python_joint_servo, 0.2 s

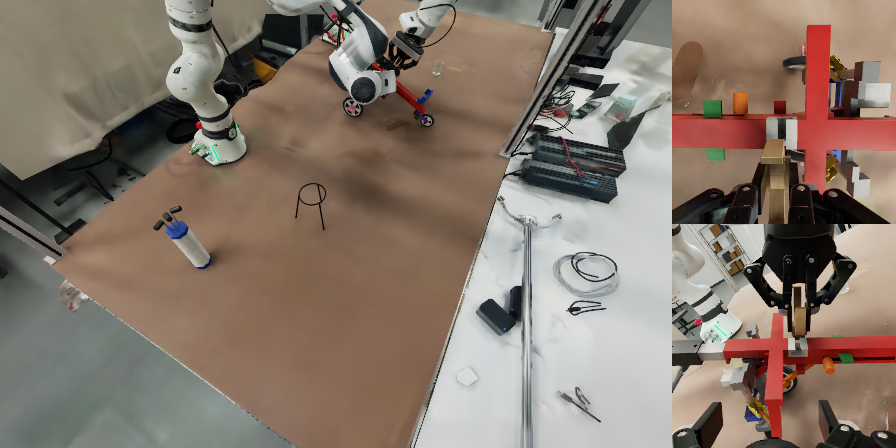R joints 19 15 3 -124 75 113 -105, 430 -110 209, -28 85 -44, 89 6 -45, 81. L joints -28 44 -20 -68 -4 92 43, 450 37 191, -44 -1 -90, -90 -6 44, 21. Camera 855 -1124 852, -29 49 -82, 87 49 -2
right.servo_j([0.330, 0.257, 0.044, -2.164, 1.309, 1.965, -1.832])
right.gripper.move(0.081)
left.servo_j([-0.497, 0.772, -0.346, -1.195, -0.074, 1.606, 0.750])
left.gripper.move(0.021)

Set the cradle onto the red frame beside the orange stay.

right.servo_j([0.331, 0.260, 0.044, -2.160, 1.307, 1.968, -1.827])
right.gripper.move(0.082)
left.servo_j([-0.494, 0.767, -0.349, -1.204, -0.077, 1.607, 0.751])
left.gripper.move(0.000)
